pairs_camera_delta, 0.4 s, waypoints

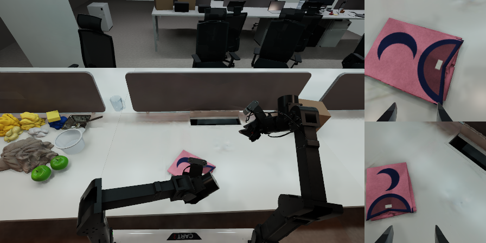R 259 33 688, -53 17 83, 68 -50 54, 38. L 55 243 720, 12 1 99, 98 17 -12, 36. Camera 856, 3 -70 -71

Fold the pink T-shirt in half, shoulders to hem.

R: position x=+0 y=+0 z=+0 rotation rx=+0.3 ry=-0.1 rz=-0.8 grip=+1 | L: position x=-2 y=+3 z=+0 rotation rx=-0.6 ry=-0.2 rz=+0.6 grip=+1
